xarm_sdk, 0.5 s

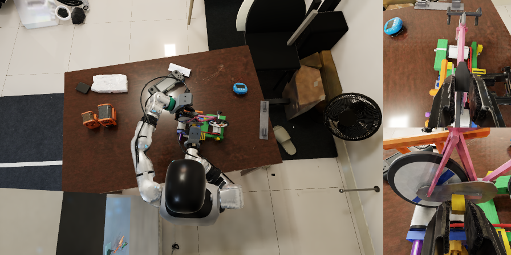R 318 -5 105, 95 -5 -31, -11 -98 -19, 14. L 354 -2 199, -10 -80 -59, -99 13 -2, 18. Camera 1 -12 1078, 31 2 -95, 1 -100 -1
right.set_servo_cartesian([318.1, -5.4, 105.0, -148.4, -68.6, -36.2])
right.set_gripper_position(149)
left.set_servo_cartesian([354.1, -1.8, 199.0, -178.3, -53.9, -99.0])
left.set_gripper_position(194)

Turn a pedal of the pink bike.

right.set_servo_cartesian([319.0, -30.5, 120.9, -149.1, -68.8, -38.7])
right.set_gripper_position(0)
left.set_servo_cartesian([351.6, 0.1, 186.3, -180.9, -52.2, -97.1])
left.set_gripper_position(0)
